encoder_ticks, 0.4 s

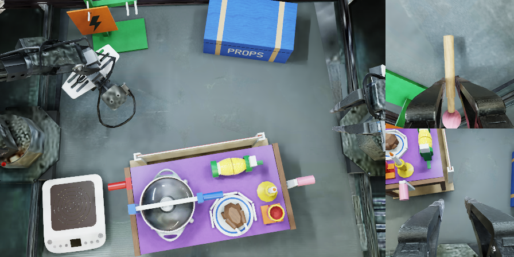R joints 3 -62 47 -2 60 2, -6 -268 272, -2 70 -71, 100 3 1, 28. L joints 30 -8 45 10 49 70, 170 261 62, 13 3 -99, -68 73 -7, 12. Camera -163 12 949, 21 1 -98, -2 -100 -1
2079,1337,2578,2028,2732,2073,28,2394,1958,2564,2163,2610,2849,12

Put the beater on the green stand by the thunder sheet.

2079,1337,2578,2028,2732,2073,28,2257,2033,2517,2413,2696,2636,0
